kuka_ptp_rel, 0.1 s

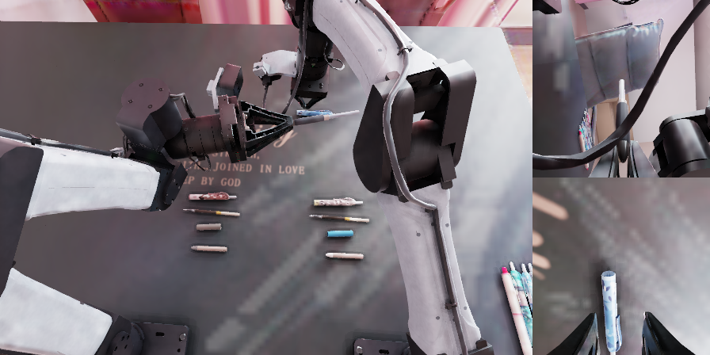R joints 21 150 144 -81 0 -67, 476 -50 50, 5 2 -100, 100 -5 5, 29. L joints -15 101 34 66 63 -82, 322 -6 177, 22 -97 -1, -12 -4 99, 9. Camera 59 -11 557, 41 6 -91, 7 -100 -3

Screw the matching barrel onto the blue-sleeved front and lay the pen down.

R: PTP_REL {A1 0.03, A2 0.44, A3 0.00, A4 -0.04, A5 0.09, A6 0.00}
R: GRIP(30.3)
L: GRIP(0.0)
